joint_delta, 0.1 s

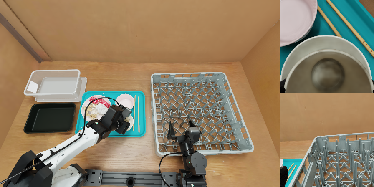R joints 2 1 1 -1 -6 7, 242 -226 195, 99 13 -4, 12 -99 -11, 98. L joints -34 84 43 -19 1 2, 282 62 77, 42 -30 -86, -58 -81 0, 72. Camera 52 -38 842, 47 1 -88, 3 -100 0

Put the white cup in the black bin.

L500500500500500500459
